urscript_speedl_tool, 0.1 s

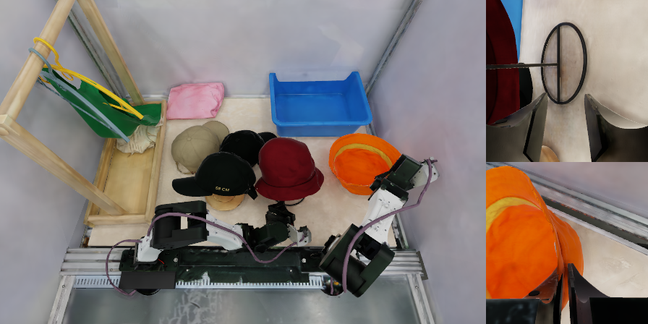R 476 843 402, 57 66 49, 40 30 -87, 6. L 125 927 335, 65 38 66, 12 81 -58, 39. Camera 983, -2 87 50, 100 2 0

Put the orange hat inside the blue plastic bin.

speedl(in_tool([0.012, 0.010, -0.015, -0.05, -0.03, -0.04]), a=5) # right
rq_move(255) # right
speedl(in_tool([0.000, 0.000, 0.000, 0.00, 0.00, 0.00]), a=5) # left
rq_move(142) # left
